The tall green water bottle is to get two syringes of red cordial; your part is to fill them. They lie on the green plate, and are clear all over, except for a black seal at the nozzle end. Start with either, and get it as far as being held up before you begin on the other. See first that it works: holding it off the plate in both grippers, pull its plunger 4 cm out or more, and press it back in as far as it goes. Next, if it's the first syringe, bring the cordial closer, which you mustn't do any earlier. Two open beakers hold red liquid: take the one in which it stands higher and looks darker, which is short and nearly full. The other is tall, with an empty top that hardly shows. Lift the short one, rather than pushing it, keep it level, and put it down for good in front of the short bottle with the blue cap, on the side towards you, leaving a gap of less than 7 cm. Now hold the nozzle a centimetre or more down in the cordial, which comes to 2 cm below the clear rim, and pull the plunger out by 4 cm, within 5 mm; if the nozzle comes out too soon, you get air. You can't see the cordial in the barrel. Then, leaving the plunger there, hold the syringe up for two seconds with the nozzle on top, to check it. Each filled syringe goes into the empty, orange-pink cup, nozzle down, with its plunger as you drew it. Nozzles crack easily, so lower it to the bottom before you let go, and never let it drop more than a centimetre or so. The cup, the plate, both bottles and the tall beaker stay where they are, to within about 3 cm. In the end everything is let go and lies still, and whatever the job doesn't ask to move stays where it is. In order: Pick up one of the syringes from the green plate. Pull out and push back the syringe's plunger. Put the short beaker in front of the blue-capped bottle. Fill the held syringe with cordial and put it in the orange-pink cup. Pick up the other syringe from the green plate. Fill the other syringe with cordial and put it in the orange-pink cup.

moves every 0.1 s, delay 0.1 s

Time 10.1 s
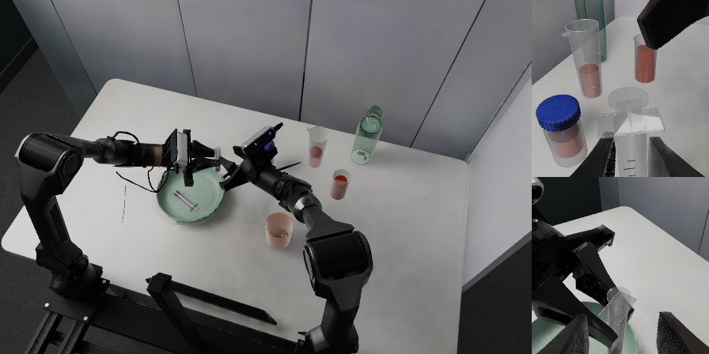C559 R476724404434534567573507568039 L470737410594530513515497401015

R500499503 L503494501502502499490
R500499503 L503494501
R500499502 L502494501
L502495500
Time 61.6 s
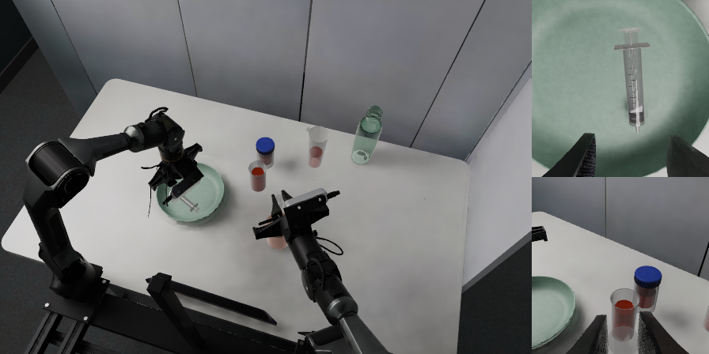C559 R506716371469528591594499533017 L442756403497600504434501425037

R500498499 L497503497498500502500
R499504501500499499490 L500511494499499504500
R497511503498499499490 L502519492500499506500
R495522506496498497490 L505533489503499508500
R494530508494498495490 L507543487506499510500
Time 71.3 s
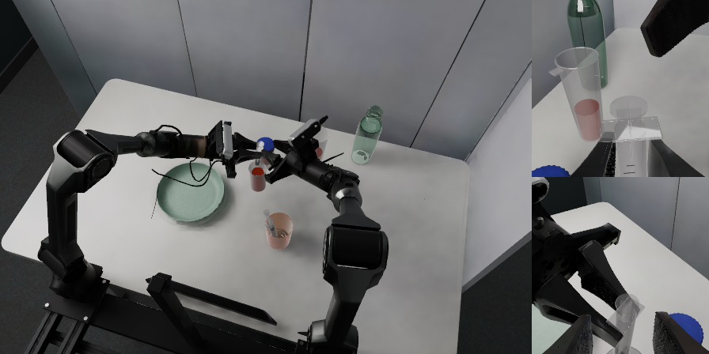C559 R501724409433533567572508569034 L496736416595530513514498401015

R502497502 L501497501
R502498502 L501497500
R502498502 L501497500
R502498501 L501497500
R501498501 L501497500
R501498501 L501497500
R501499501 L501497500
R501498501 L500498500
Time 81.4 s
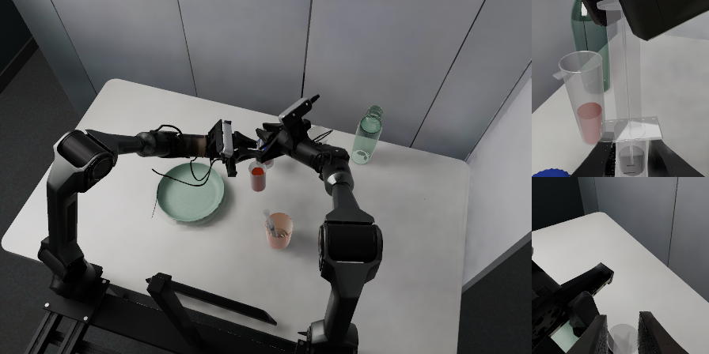C559 R496717418434534567573509568017 L496736416595529513514498401015

R499491499 L499502500
R499493499 L500500500
R499495499 L500498500
R499497499 L500496500
R499496499 L500496500
R499496499 L500496500
R499496499 L500496500
R499496499 L500496500
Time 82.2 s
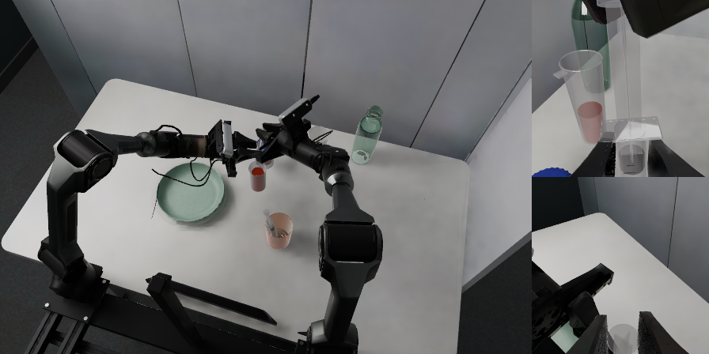C559 R496717418434534567573509568017 L496736416595529513514498401015

R499496499 L500496500
R499496499 L500497500
R499497500 L501497500
R500497500 L501497500
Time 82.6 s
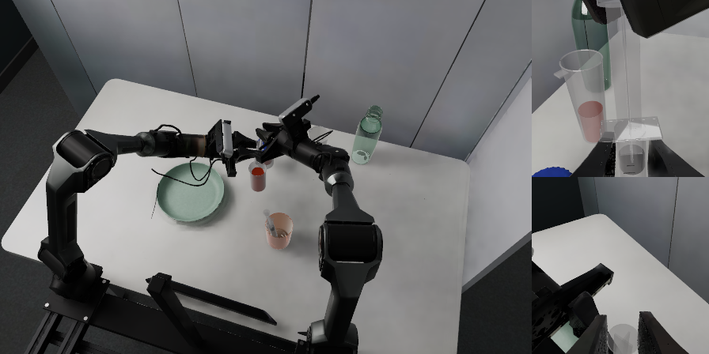C559 R496716418434533567573509568017 L496736416594530513514498401015

R500497499 L501498500
R500497499 L501498500
R500497500 L501497500
R500497500 L501497500
R499497499 L501498500
R500497500 L501498500
R500497500 L501497500
R500497499 L501497500
R500497500 L501498500
R500497500 L501498500
R500497500 L501497500
R499497499 L501498500
R500497499 L501498500
R500497500 L501497500
R500498500 L501497500
R500497500 L501498500
R499497499 L501497500
R499505499 L501494500
R499513500 L501490500
R498523500 L502486500
R498533500 L503483500
R498540500 L504480499499501497490
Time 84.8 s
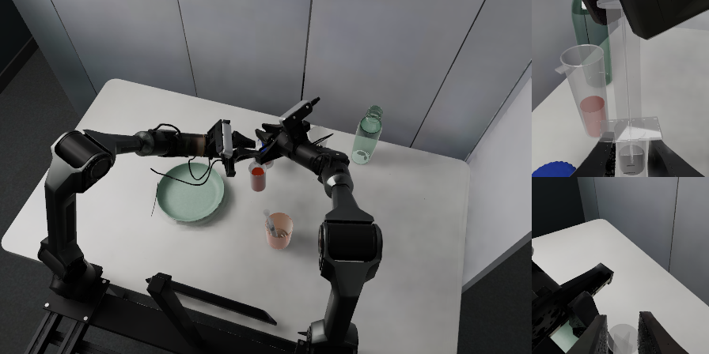C559 R496718418433530568573510568017 L495736417594533514514500401015

R498543499499500496490 L505479499498501496490
R498539499499500496490 L505480499498501495490
R499535499499499496490 L505481499499500495490
R500529499499499496490 L504482499499500495490
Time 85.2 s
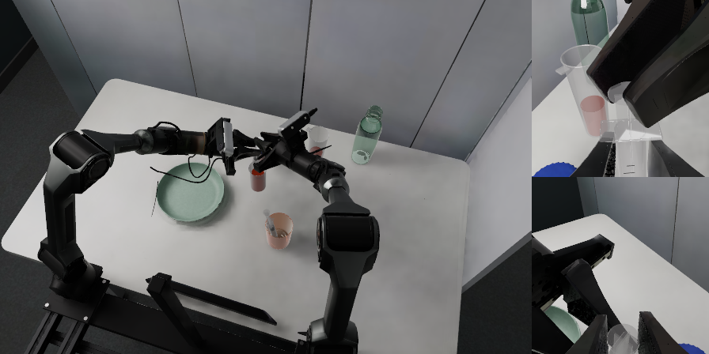C559 R494727418433529568573510568017 L495735417593534513514501401015

R500524498499499495490 L504483498499500495490
R501520498499499495490 L504483498498500494490
R501520497498499495490 L504483497498500494490
R501520497498499495490 L504482497498501494490
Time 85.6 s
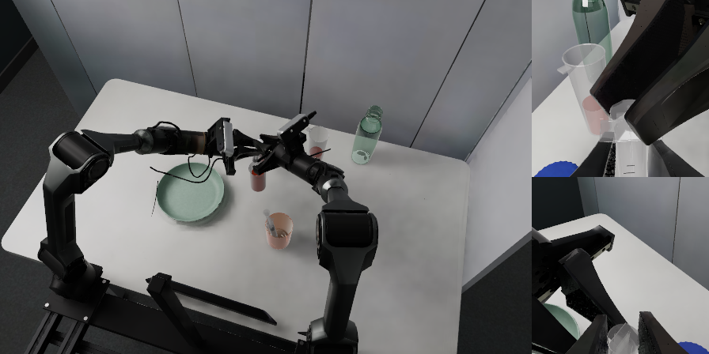C559 R494728418433528568573510568017 L495735417593535514514502401015

R501520497498499495490 L504482497498501494490
R501516497498499495490 L504488497498500494490
R502512497498499495490 L503494497498500494490
R502513497498499495490 L503503496498501494490
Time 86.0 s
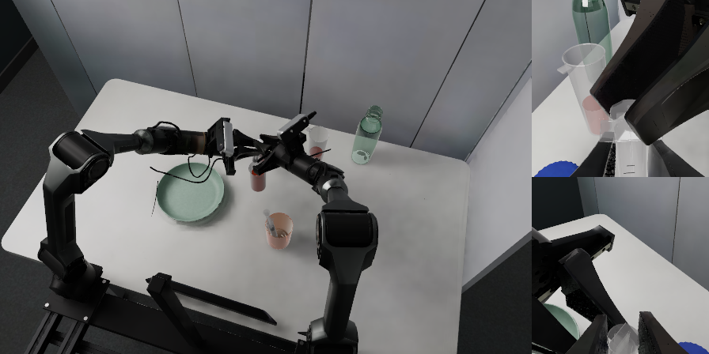C559 R494728418433528568573510568017 L495735417593534514514502401015

R501514497497500495490 L502512497498501494490
R501521497497500496490 L501517497498501495490
R500526497498499498490 L500522497498501496490
R499529498 L499525498498500497490
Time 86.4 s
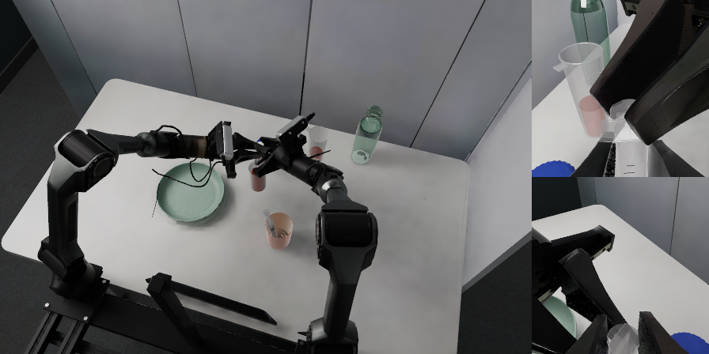C559 R494732417434532568573508568017 L495740416594531513514500401015

R498529498 L498525498
R497526497 L498522498
R498523498 L498519498
R498518498 L499515498
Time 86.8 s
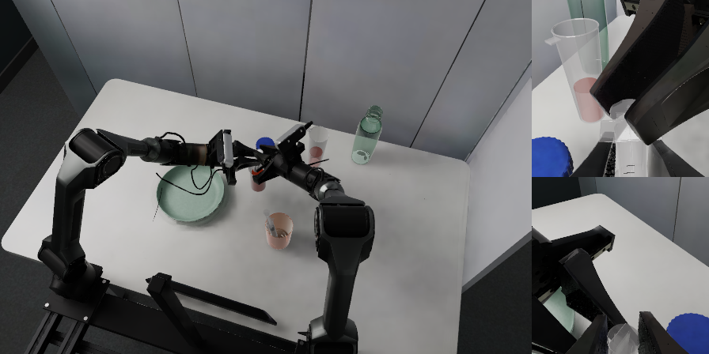C559 R494739417434532567573508568017 L495747416594531513514499401015

R498515498 L499511498
R499511498 L499508498
R499509498 L499506498
R499507498 L499503498
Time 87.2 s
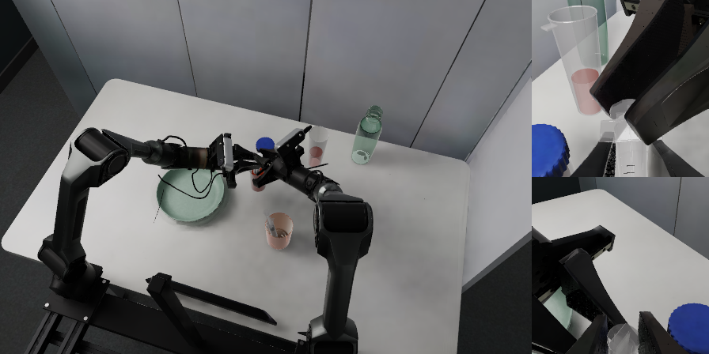C559 R494743417434532567573508568017 L495750416594531513514499401015

R499506498 L499502498
R499505498 L499502498
R499505498 L499502498
R499505498 L499501498
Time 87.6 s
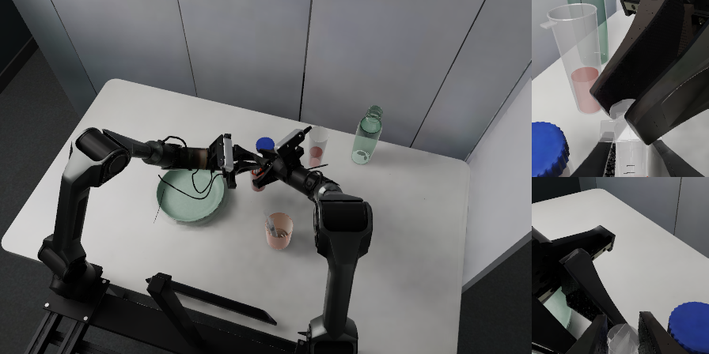C559 R494743417433532567573508568017 L495751416594531513514500401015

R500504498 L499500498
R500503498
R500502499
R499502499
R499502499
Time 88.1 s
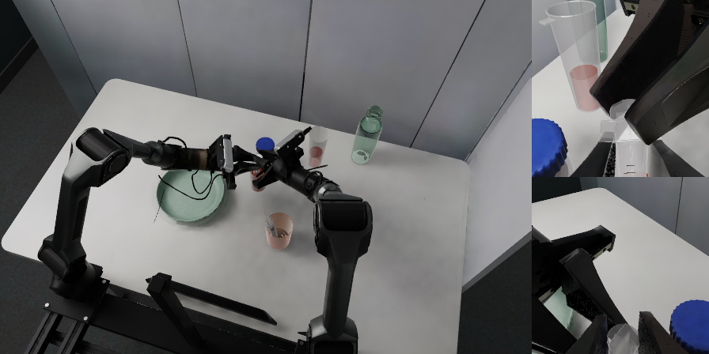C559 R493744417433532567573508568017 L494751416594531513514499401015

hold
L501498499
L501498499
L501498499
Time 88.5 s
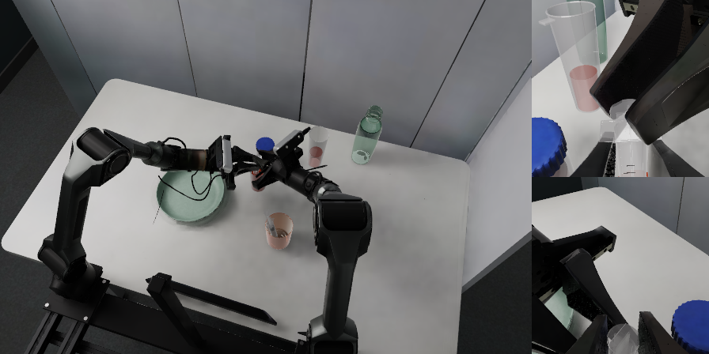C559 R493744417433532567572508569017 L494751416594530513514499401015

L501498499
L501498499
hold
L501498500
L501498500
hold
L501498500
L501498500
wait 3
R501497500 L501500500
R501493500 L501501500
R501487500 L501502500
R501481500 L500503500
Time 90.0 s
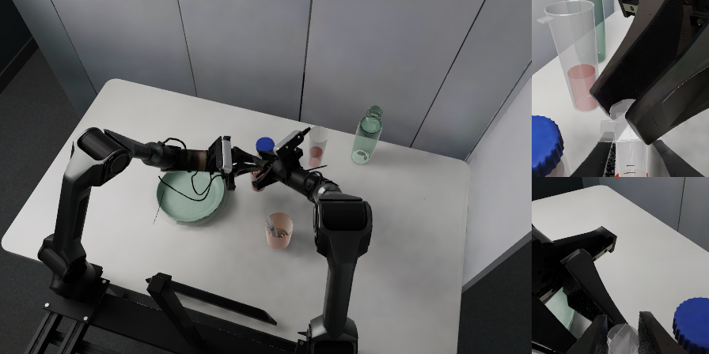C559 R493744416433533566572509569017 L494752415595530512514497401015

R501476501 L500503501
R501472502 L499505503
R500471502 L498507503503500503490
R500471503503501502490 L497508504503499503490
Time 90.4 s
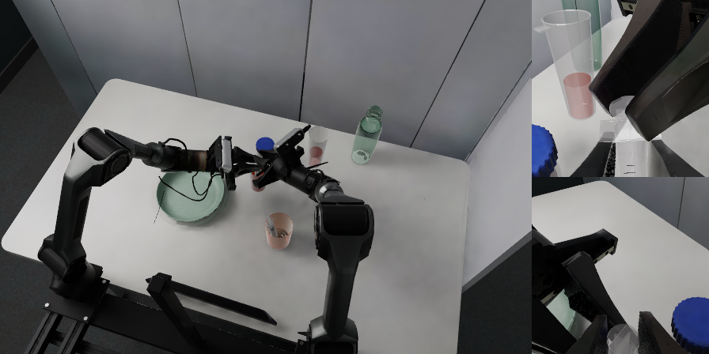C559 R494741416433536566572509569017 L495750414596527511513495401015

R500475503503501502490 L497509504503499503490
R499478503503500502490 L497509504503499504490
R499480504503500502490 L497510505503499504490
R499482504503500502490 L497510505503499504490
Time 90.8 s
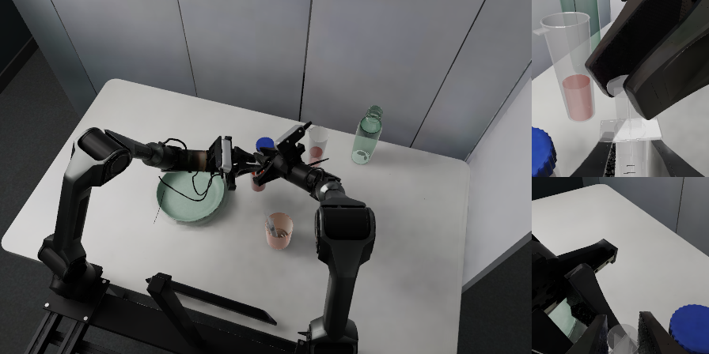C559 R494739416434536566572508569017 L495750414596527511513496401015

R499483503503501502490 L497510505503499504490
R500483503503501502490 L497510505503499504490
R500483503503501502490 L497510505503499504490
R500484504503501502490 L497509504503499504490
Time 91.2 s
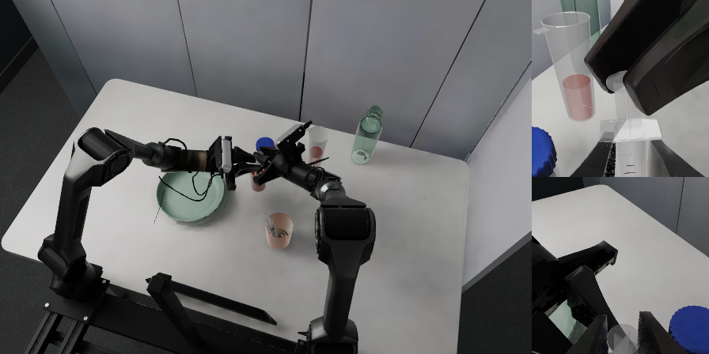C559 R494738416434536566572509569017 L495750414596527511513496401015

R500484503503501502490 L497508504502499503490
R500484504503501502490 L498506504502499503490
R500485504503501501490 L498506504502499503490
R500485504503501501490 L498505504502499503490
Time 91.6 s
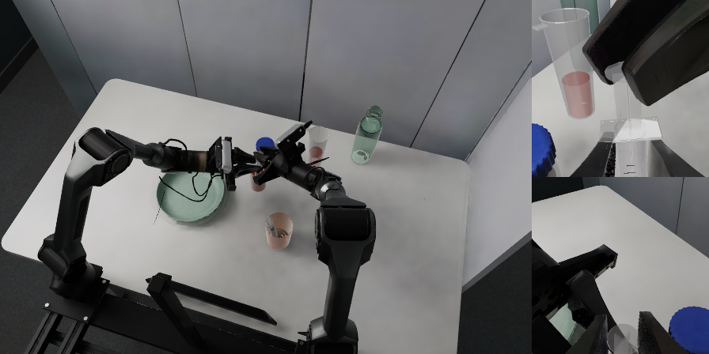C559 R494738416434536566572509568017 L495751414596527511513496401015

R501485504503501501490 L498505504502499503490
R501485504503501501490 L498505504502499503490
R500485504503501501490 L498505504502499503490
R500485504503501501490 L497505504502499503490
R501485504503501501490 L498505504502499503490
R501485503503501501490 L498504503
R501486503503501501490 L498503503
R500486503503500501490 L498503503
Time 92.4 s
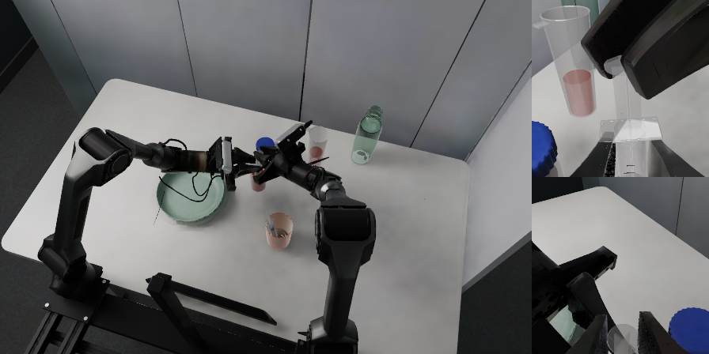C559 R494738416434535566572509568017 L495751415595528511513497401015

R500486503503500501490 L498503503
R500486503503501501490 L499503503
R500487503503501501490 L499503502
R500487503503501501490 L499502502
R500487503 L499502502
R500487503 L499502502
R500487503503500501490 L499502502
R500485503 L499502502
R501485503 L499502502
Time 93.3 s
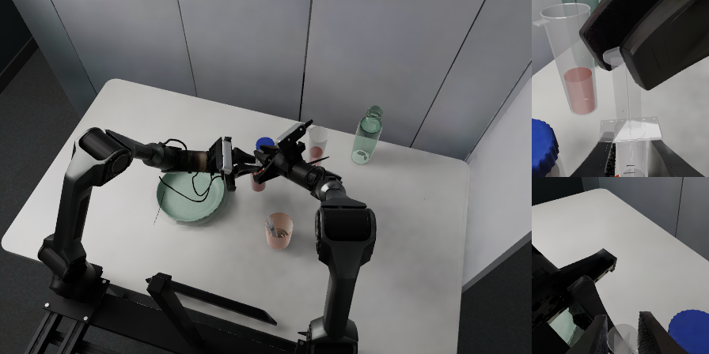C559 R494737416433535566572509568017 L495752415595529512513498401015

R501484502 L499501502
R500485502
R500487502
R500489502
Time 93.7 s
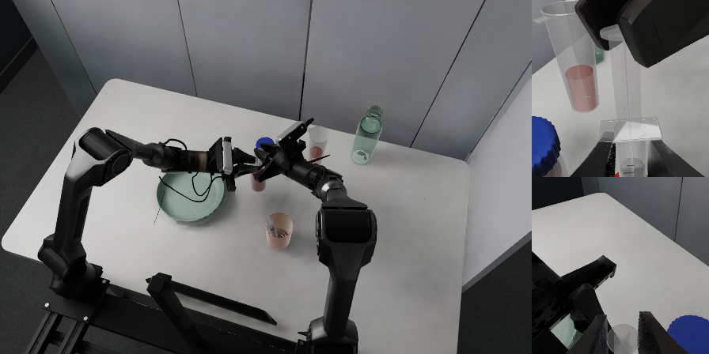C559 R494735416433534566572509568017 L495752415595529512513499401015

R500490502
R500491502
R500492502 L501498500
R499494501 L501496499
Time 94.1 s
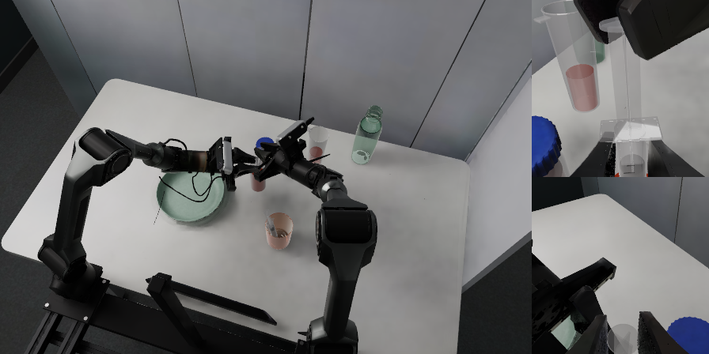C559 R495735416433534566572509568017 L495752415595530512513499401015

R499496501 L500495499
R499497501 L500494500
R499497501 L500494500
R499497501 L500494499
R499497501 L500494499
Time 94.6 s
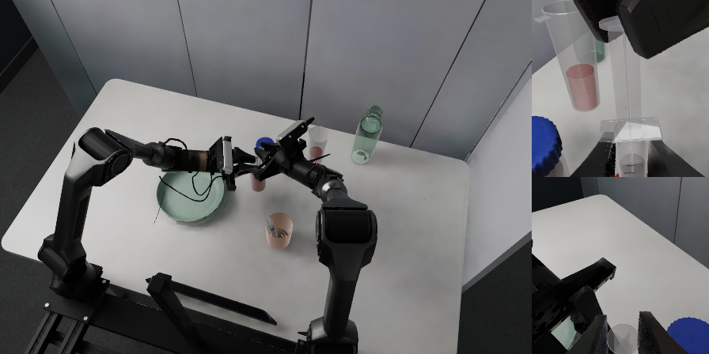C559 R495735417433534566573510568017 L495752415595530512513499401015

R499497501 L500495499
R499497501 L501495499
R499498501 L501495499
R499498501 L500495499
R499498500 L500495499
L500495499
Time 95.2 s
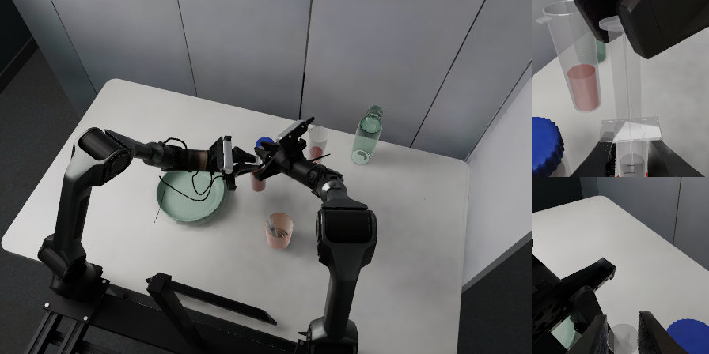C559 R495734417433533567573509568017 L495752416594530513513500401015

L500495499
L500495499
L500495498
L500495498
L500496498
L500496498
L500496498
L500496498
L500496498
L500497498
L500497499
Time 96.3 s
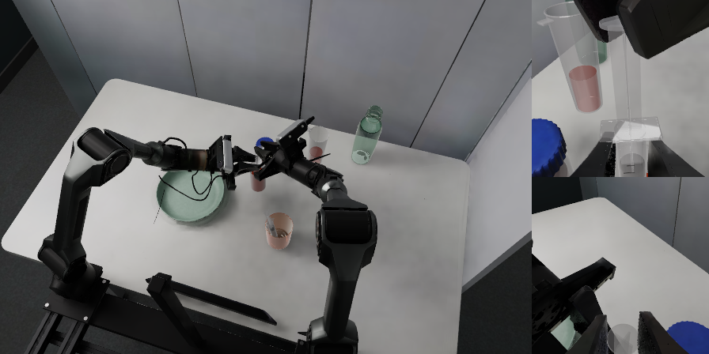C559 R495734417433533567573508568017 L495751416594530513513500401015

L500498499
L500498499
L500498499
L500498498
L500498498
L500498499499500499523
L500498499499500499523
L500498499499500499517
R503502501 L500498499
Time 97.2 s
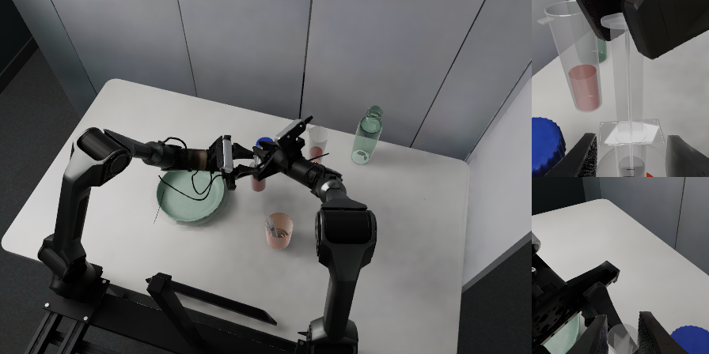C559 R494733417432532566572507569017 L494751416594531513514499401036

R504502501 L501498498
R503502501 L501497499
R503502501 L500497499
R502502501 L493495498
R502502501 L486492497
R503495501 L475484494500501501500
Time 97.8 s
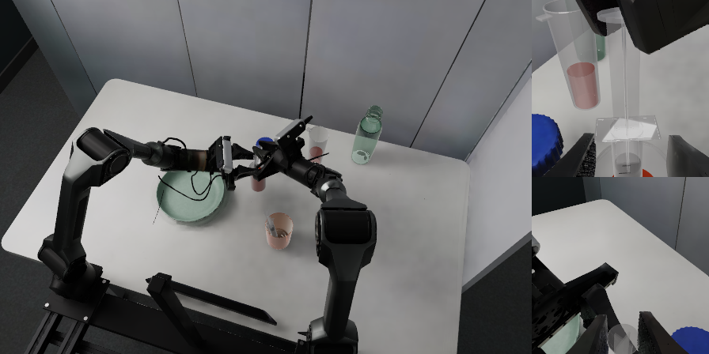C559 R493733417432532566572507569017 L494752415594532512514498401037

R504487501 L466476495500501503500
R505474501 L465471495500501506500
R505467501 L467472496500501509500
R506459499502500496490 L473478496499500509500
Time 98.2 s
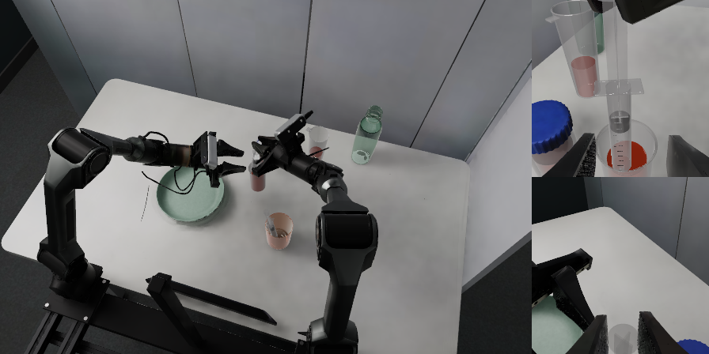C559 R493727417432531566571507570017 L483745414592537512513499401037

R507454498507499493490 L478484497499500508500
R505455494519495485490 L485490497499500505500
R503457492530491479490 L490493498499500503500
R501460490538489474490 L495496499
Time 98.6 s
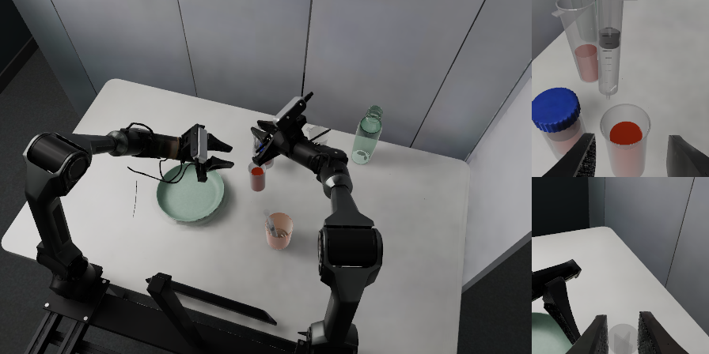C559 R493708415431526567566485574017 L476739413589545511513499401037

R499460488541489472490 L497497500
R498460488542490472490 L498498500
R498459489543491474490 L499497501
R498458489543492474490 L499497501
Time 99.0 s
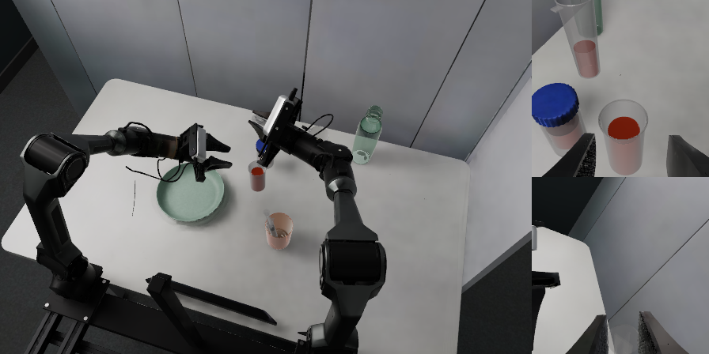C559 R492696411428518567545439565017 L476739412588546511513498401037

R498458489544493475490 L499497501
R499458489544495475490 L499497501
R499459489544496476490 L499497501
R499459490544498476490 L500497500
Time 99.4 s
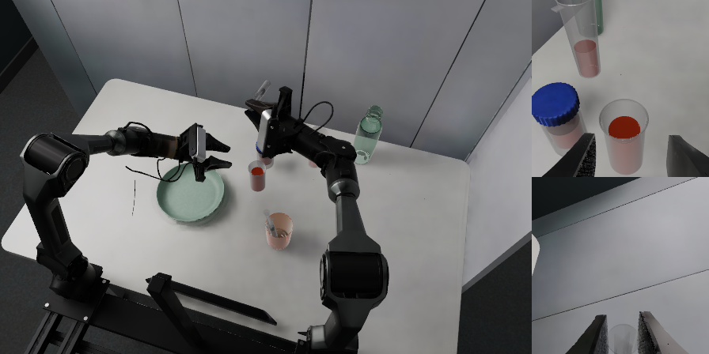C559 R489679406424504564512403521017 L476739413588546511513498401037

R499459490545498477490 L500497500
R499459490545500478490 L501498499
R498459490545500478490
R499459490546502479490
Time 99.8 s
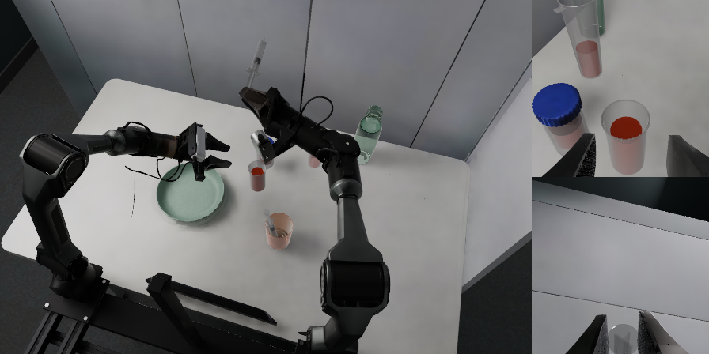C559 R488667403421493561489404475017 L476739413588546511513499401037

R498460490546503479490
R498460490546504480490
R498460490546504481490
R498464491542505483490
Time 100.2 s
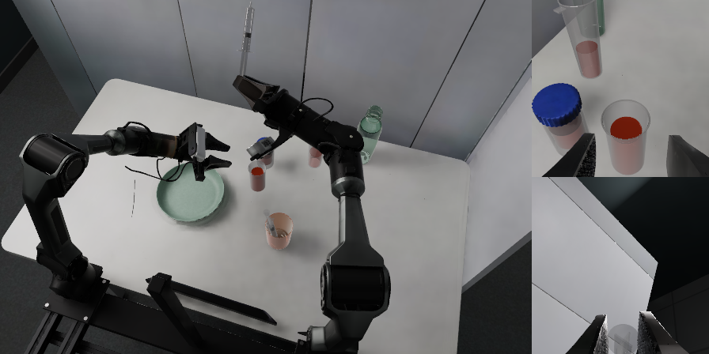C559 R486651398418481553465443426017 L476739413588546511513499401037

R499469493537505486490
R500478497527505490490
R500485499521504493490
R501492503513503496490
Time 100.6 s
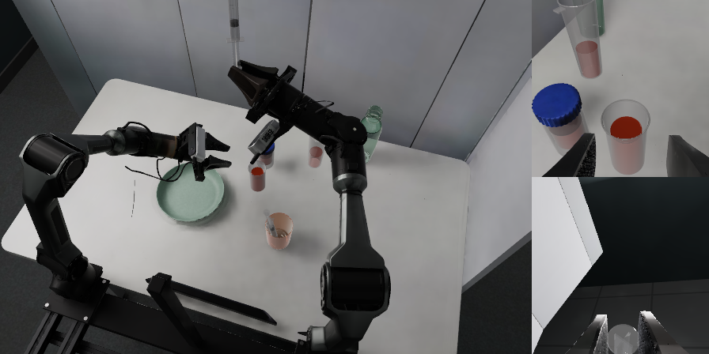C559 R485642394416474548457477413017 L476739413588546511513499401037

R502496504508502497490
R502500506502502499490
R502504508
R503506510
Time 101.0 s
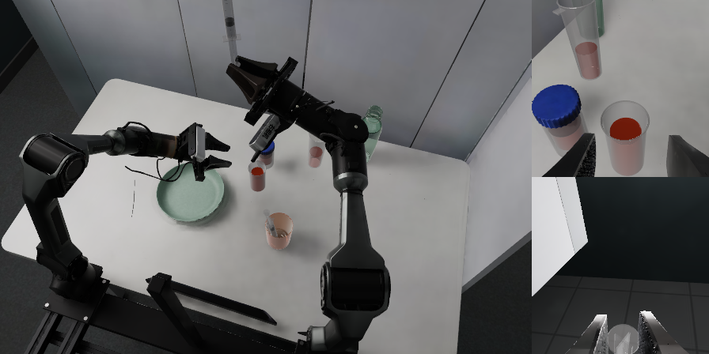C559 R485638393415472545456489411017 L476739413588545511513499401037

R503506509
R503506509
R503506510
R503506510
R503506510
R503506510
R503506509
R502505508
R501503505
R502503505
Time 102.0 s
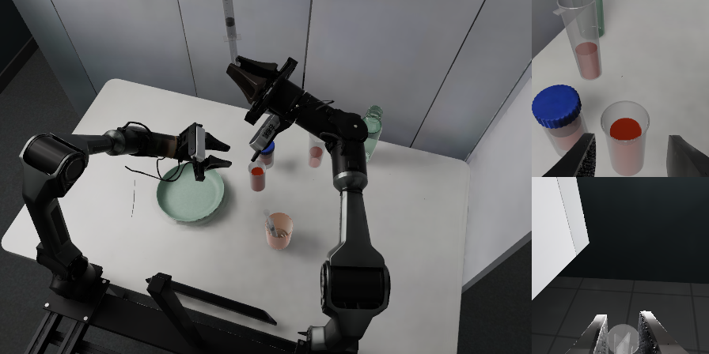C559 R485639394415472546456489411017 L476739413588545511513499401037

R502503505
R502503504
R501503504
R501503504
R502502504
R502502505
R502502504
R502503504
R502503504
R501503504
R501502504
R501503504
R502503504
R502503504
R502503504
R501503504
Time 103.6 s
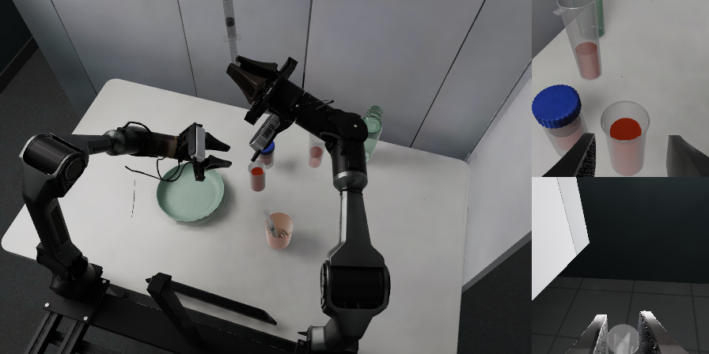C559 R485639394415472546456489411017 L476739413588545511513499401037

R501502504
R501502504
R502503504
R502503504
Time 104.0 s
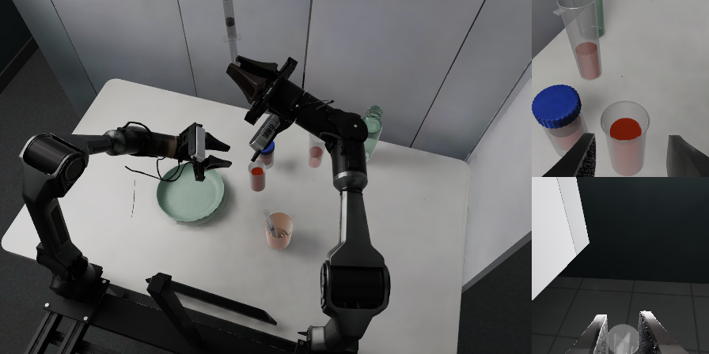C559 R485639394415472546456489411017 L476739413588545511513499401037

R502502504
R501502504
R501502504
R501502504
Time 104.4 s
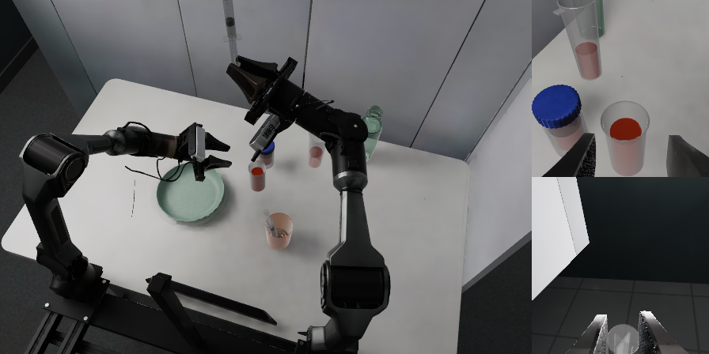C559 R485639394415472546456489411017 L476739413588545511513499401037

R502502504
R502502504
R501502503
R501502503
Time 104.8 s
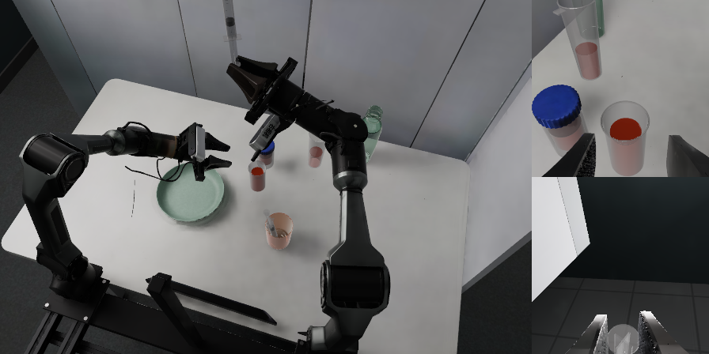C559 R485639394415472546456488411017 L476739413588545511513499401037

R501502503
R501502503
R501501503
R501501503
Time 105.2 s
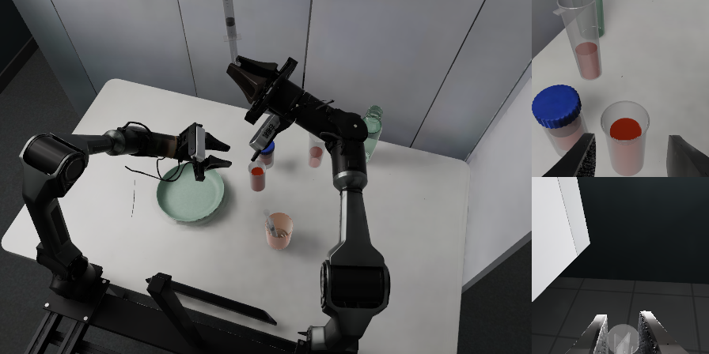C559 R485639394416472546456488411017 L476739413588545511513499401037

R501501502
R501501502
hold
R503507500493500505490
R505512498486501510490
R508522494475501518490
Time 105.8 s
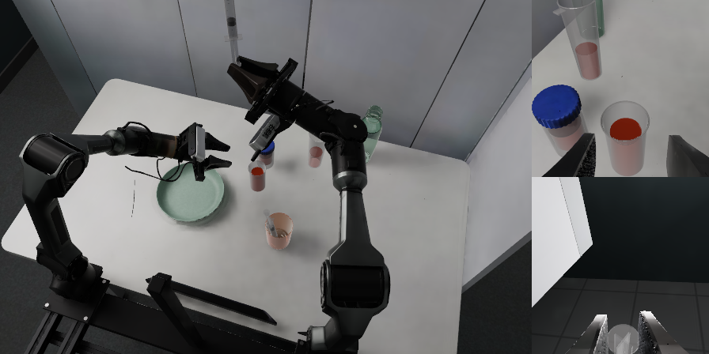C559 R485641395416472547455484412017 L476739413588545511513499401037

R511525490469502523490
R512529487464502528490
R513533486462502531490
R514535485462502533490
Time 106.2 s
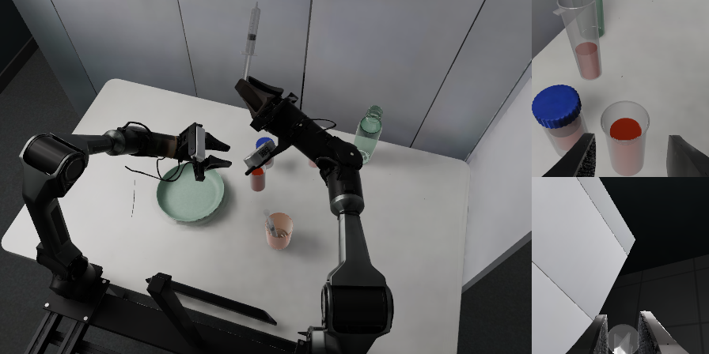C559 R489651393426471560462444426017 L476739413588545511513499401037

R515537485462502534490
R515537484463503535490
R516539484463503536490
R516540485464503537490
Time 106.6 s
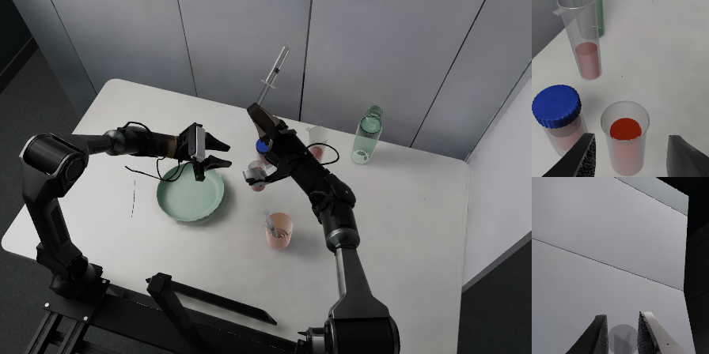C559 R494664388439476575487409460017 L476739413588545511513499401037

R516541485465503538490
R516542484466504538490
R516543483466505539490
R516544483467505540490
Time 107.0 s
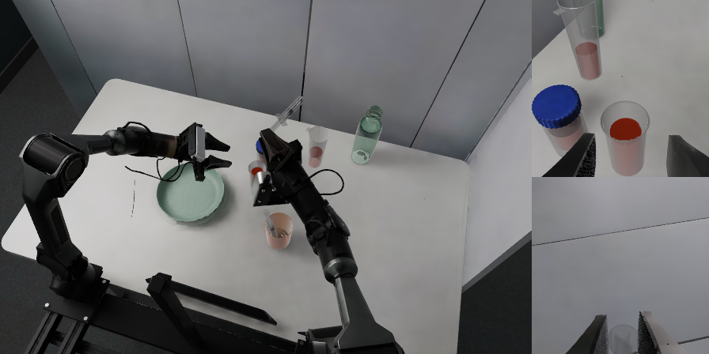C559 R499679384452486587526404499017 L476739413588545511513499401037

R516544483467506540490
R516544483468507540490
R516544483469508540490
R516544483470509540490
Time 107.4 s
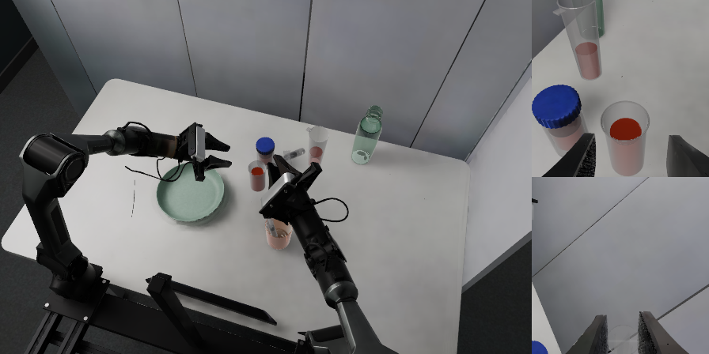C559 R505696378464504593570435529017 L476739413588545511513499401037

R516544483470511540490
R513540485473511536490
R512535486477510533490
R509526489483508525490
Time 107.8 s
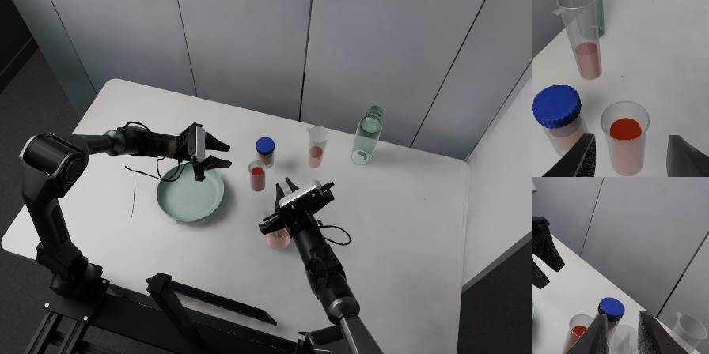C559 R510710373472521594592480532017 L476739413588545511513499401037

R506519490487507519490
R504512493492505512490
R504508495495504509490
R502504496499502504490
